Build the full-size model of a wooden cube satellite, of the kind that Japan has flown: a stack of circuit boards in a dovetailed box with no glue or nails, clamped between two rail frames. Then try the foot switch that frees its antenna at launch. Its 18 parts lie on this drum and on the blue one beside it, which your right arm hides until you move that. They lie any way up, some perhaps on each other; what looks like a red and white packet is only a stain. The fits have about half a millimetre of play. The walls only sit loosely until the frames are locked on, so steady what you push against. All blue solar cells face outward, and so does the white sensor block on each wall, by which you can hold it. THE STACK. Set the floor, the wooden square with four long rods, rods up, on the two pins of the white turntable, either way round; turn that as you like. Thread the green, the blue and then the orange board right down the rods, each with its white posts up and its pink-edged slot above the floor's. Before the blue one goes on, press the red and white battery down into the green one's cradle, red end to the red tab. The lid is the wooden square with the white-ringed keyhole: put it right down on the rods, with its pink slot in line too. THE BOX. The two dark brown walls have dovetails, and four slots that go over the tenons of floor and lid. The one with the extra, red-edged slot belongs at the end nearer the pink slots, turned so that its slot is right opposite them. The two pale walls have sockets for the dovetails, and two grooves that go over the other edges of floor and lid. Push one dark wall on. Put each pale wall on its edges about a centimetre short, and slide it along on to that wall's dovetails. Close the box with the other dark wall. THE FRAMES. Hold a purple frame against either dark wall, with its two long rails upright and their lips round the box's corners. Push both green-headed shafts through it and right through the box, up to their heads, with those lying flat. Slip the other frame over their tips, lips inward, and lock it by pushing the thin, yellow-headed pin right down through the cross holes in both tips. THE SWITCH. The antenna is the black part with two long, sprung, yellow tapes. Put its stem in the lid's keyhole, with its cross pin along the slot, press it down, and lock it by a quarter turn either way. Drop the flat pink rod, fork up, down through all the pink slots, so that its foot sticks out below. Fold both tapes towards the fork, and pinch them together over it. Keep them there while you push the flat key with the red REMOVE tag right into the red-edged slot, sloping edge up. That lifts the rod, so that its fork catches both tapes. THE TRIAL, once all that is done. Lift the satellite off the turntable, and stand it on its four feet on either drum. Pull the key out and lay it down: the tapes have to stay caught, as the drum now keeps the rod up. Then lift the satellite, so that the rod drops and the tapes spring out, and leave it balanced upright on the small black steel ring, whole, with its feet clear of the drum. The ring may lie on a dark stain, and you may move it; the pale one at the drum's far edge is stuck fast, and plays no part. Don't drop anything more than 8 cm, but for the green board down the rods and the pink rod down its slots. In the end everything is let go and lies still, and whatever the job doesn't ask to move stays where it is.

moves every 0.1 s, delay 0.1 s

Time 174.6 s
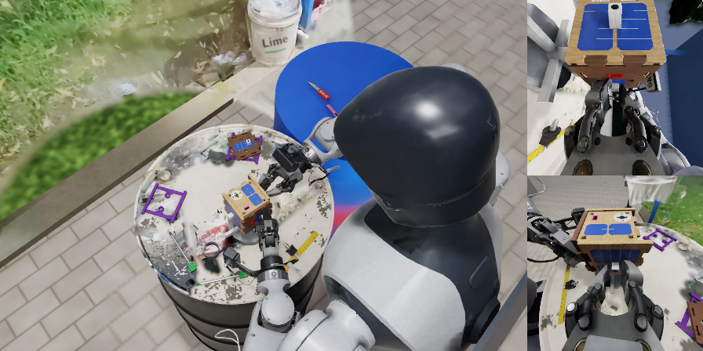C559 R496767401423526442440499580016e613711445 L500766386489499599499400499012e488746249

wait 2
R499500499
R498500498
R497500498
R500500500
R500500500
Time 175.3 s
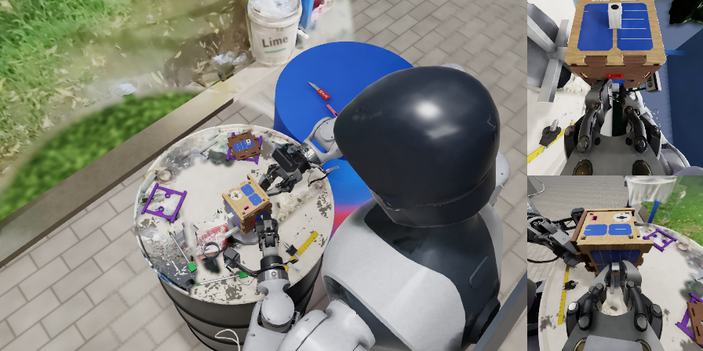C559 R495767401423527443440499580015e613711445 L500766386489499599499400499012e488746249

R501500500
R502499501
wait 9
R501500498
R502501496
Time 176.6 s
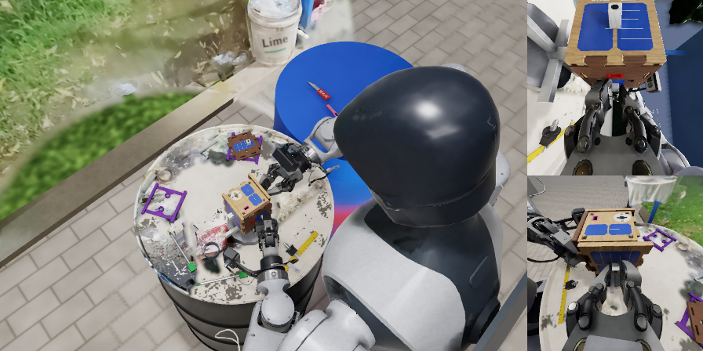C559 R496767401423526442440499580015e613711444 L500766386489499599499400499012e488746249

R503501496
R504501496
R504502496
R504502496
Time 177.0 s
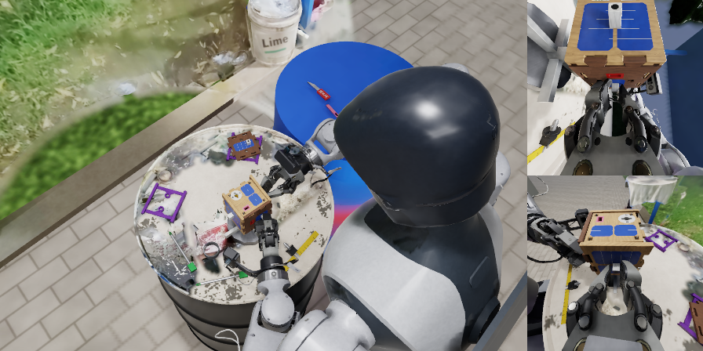C559 R497767399423526442440499580015e614711444 L500766386489499599499400499012e488746249

R502502497
R501502499
R501502499
R501502499
R500502499
R500502499
R500502499
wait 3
R500501500500500500517
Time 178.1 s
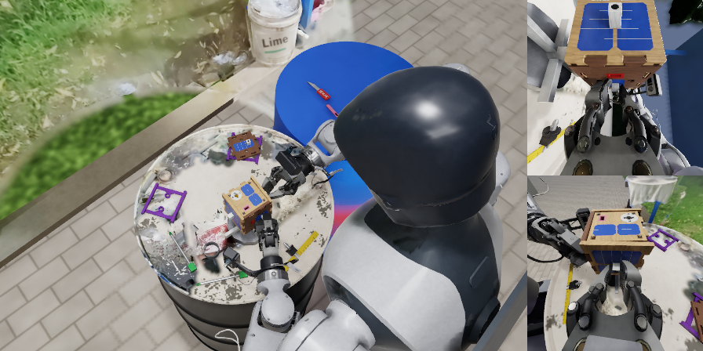C559 R498767399422526443440499580015e614711444 L500766386489499599499400499012e488746249

R499501501500500500517
R499499502500500500510
R499498501
R499498501
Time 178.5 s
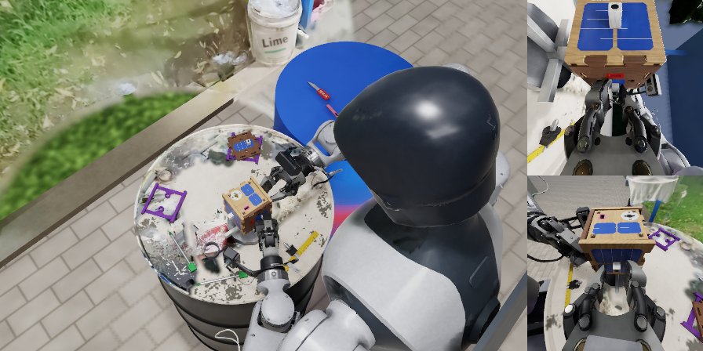C559 R498768399423527442440500580031e614711444 L500766386489499599499400499012e488746249

R499498502
R499498502
R499498502
R499498501
R499498501
hold
R499499500
R498499499
R497499499
R500500500
hold
R501500500
R502499501
hold
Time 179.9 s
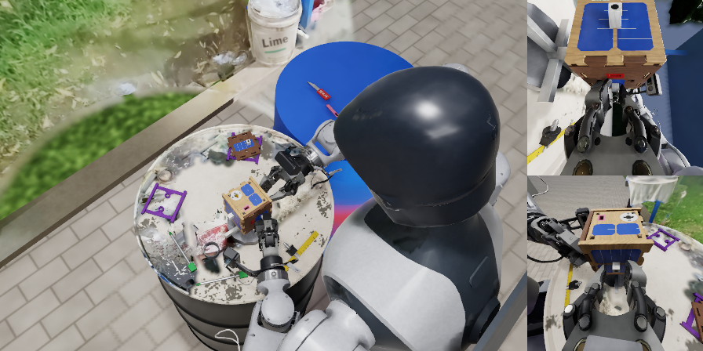C559 R497767399423526442440499580032e614711444 L500766386489499599499400499012e488746249

hold
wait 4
L500500500500500500514
L500500500500500500513
L500499500501500500510
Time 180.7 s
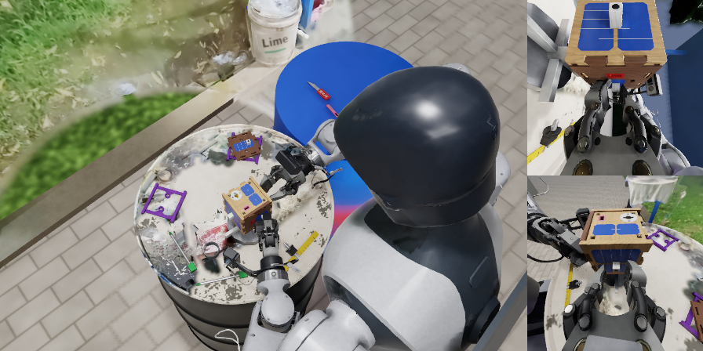C559 R498767399423526442440499580032e615711444 L500767386489500599499400500022e488746249

L500497500
L500498500
L500498501
L500498501
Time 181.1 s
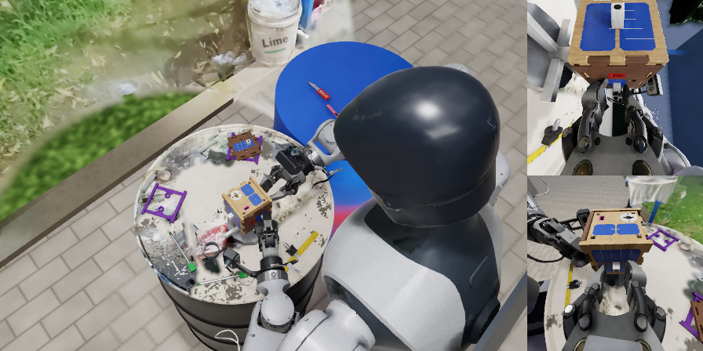C559 R498767399423526442440499580032e615711444 L500767386489498599499400498023e488746249

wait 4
L499499501
L498499502
L497500503
L500500500
L500500500
hold
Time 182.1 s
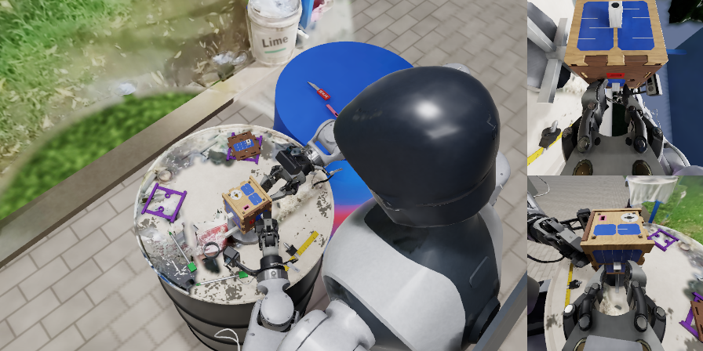C559 R498767399423526442440499580032e615711444 L500766387490498599499400498023e488746248

hold
R507498505 L501500491
R514495510 L502500483
R519513516501500499500 L500484478497502504500
R522531518502500497500 L498467478495504509500
R518553515503500495500 L487451487493505515500
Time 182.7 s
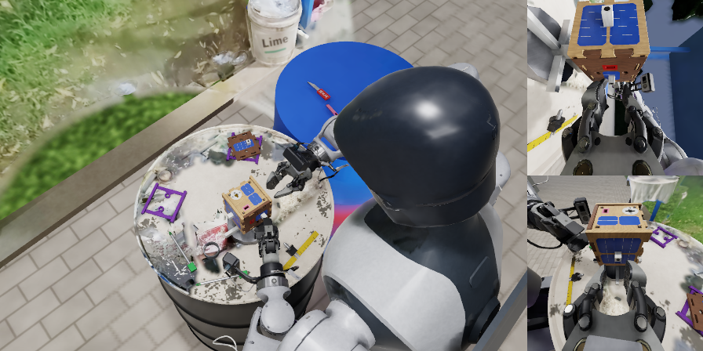C559 R505771404424529442439499579032e618711444 L500760379492501600506400502023e483736243

R512562510504500495500 L478447495490506519500
R497546496502500496500e484522498 L462455499490509524500
R485524485e482520498 L449470498489510526500
R481509482 L440493498487508528500
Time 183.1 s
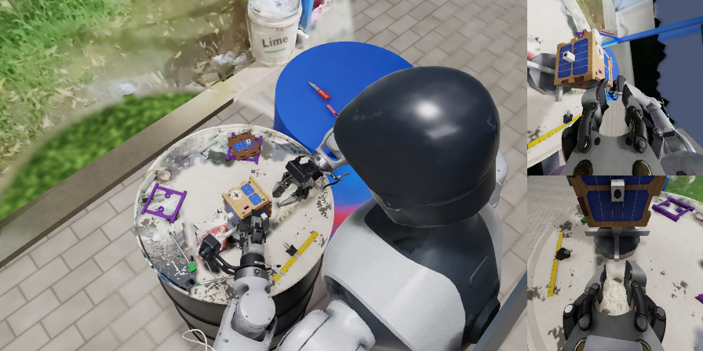C559 R505789404425534443439498579032e614717443 L487745377502518598537408516023e472717240

R485508484 L439508498487508528500
R493505488 L451530498488507525500
R500502491 L462545499489506524500
R505500490500501500500 L481544499491504515500
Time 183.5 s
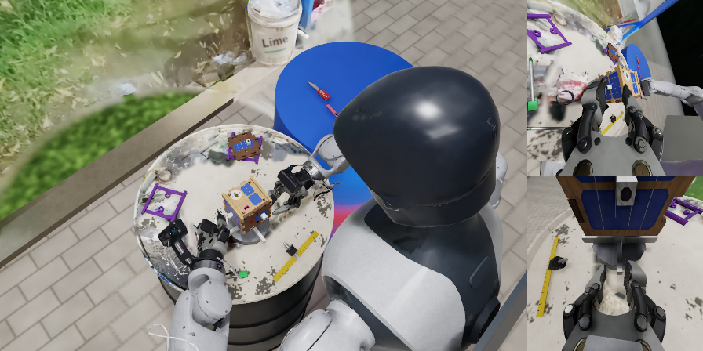C559 R502790400425534443439498579032e611720443 L467757376503537593571434524023e469710241

R508501488500502500500 L490535500494502509500
R511501483499502499500 L498518500497502504500e503514503
R511502481499503499500 L499506500
R510502480499503500500
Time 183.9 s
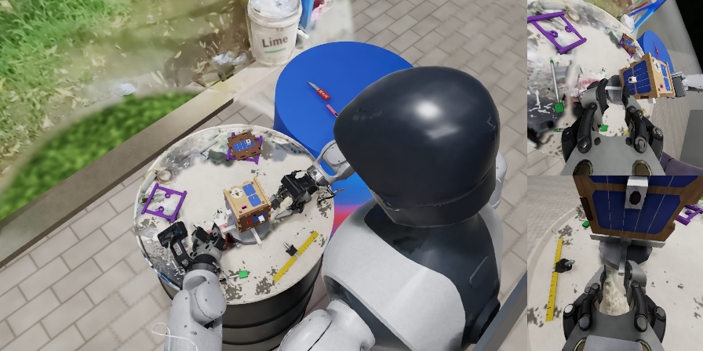C559 R504790395422534447443497582032e614720442 L465765376502541591576441525023e469716242

R509502478499503500500
R507502481
R506502484498501499500
R504502495499499499500
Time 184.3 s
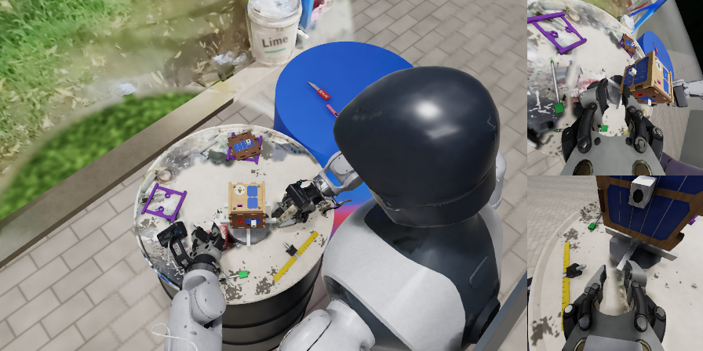C559 R506790390420534450446497584032e616721442 L465765376502542591576441526023e470717242

R504502501499497499500
R502502504e503502499
R499501503
hold
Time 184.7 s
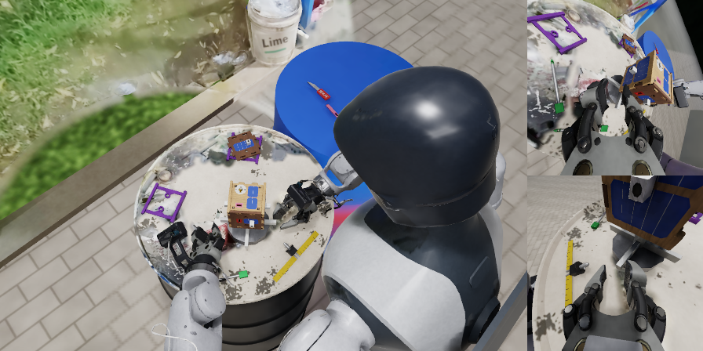C559 R507790390422534447443498582032e616721442 L465765376502542591576441526023e470717242

hold
hold
R507497505 L508508497501502507500
R515494510 L515515494502505513500
R509491532504502493500 L530527489503510519508
